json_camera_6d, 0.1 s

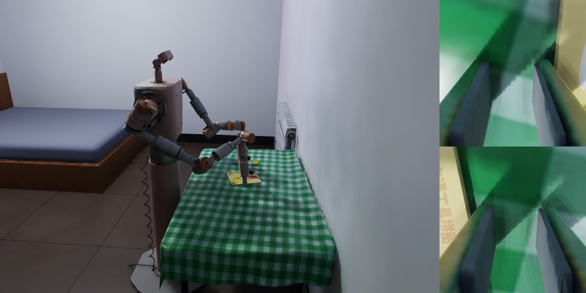R 144 214 1891, 10 95 31, 4 31 -95, 20. L 138 142 2096, 1 94 34, 15 33 -93, 19. Camera 863, 0 -94 -34
{"right": {"position": [0.144, 0.214, 1.891], "rotation": [0.994, -0.106, 0.003, 0.035, 0.306, -0.951], "gripper": 0.020}, "left": {"position": [0.138, 0.142, 2.096], "rotation": [0.989, -0.056, 0.137, 0.148, 0.334, -0.931], "gripper": 0.019}}

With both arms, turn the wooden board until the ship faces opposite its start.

{"right": {"position": [0.133, 0.210, 1.896], "rotation": [0.996, -0.060, -0.072, -0.050, 0.307, -0.950], "gripper": 0.020}, "left": {"position": [0.151, 0.141, 2.096], "rotation": [0.999, -0.026, 0.030, 0.037, 0.335, -0.941], "gripper": 0.019}}
